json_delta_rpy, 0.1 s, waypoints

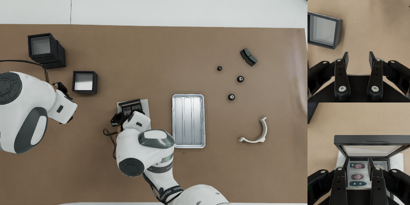R 524 97 41, 57 14 -81, 23 -97 0, 34. L 526 297 151, 3 1 -100, -97 -23 -3, 44. Camera 427 7 886, 15 -3 -99, 0 -100 3

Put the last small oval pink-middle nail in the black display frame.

{"right": {"position": {"x": 2.8, "y": -0.5, "z": -0.2}, "rotation": {"roll": 0.2, "pitch": 0.0, "yaw": 0.1}}, "left": {"position": {"x": 0.8, "y": 0.4, "z": 0.5}, "rotation": {"roll": 0.3, "pitch": 0.3, "yaw": 0.3}, "grip": 0.50}}
